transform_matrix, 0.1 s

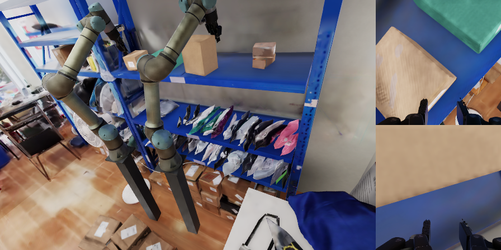R 556 -427 154, 26 -5 -96, 62 77 13, 38. L 430 197 162, 33 -5 -94, -81 -52 -26, 37. Camera -687 -790 470, 70 40 -59, 36 -91 -19
right matrix: -0.738 0.621 0.263 0.556 0.633 0.773 -0.051 -0.427 -0.235 0.129 -0.963 0.154; gripper: 0.038
left matrix: 0.475 -0.814 0.333 0.430 -0.854 -0.518 -0.047 0.197 0.211 -0.262 -0.942 0.162; gripper: 0.037

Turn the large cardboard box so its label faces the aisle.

right matrix: -0.714 0.674 0.189 0.499 0.657 0.739 -0.149 -0.492 -0.240 0.018 -0.971 0.160; gripper: 0.037
left matrix: 0.476 -0.814 0.333 0.430 -0.854 -0.518 -0.047 0.198 0.211 -0.262 -0.942 0.162
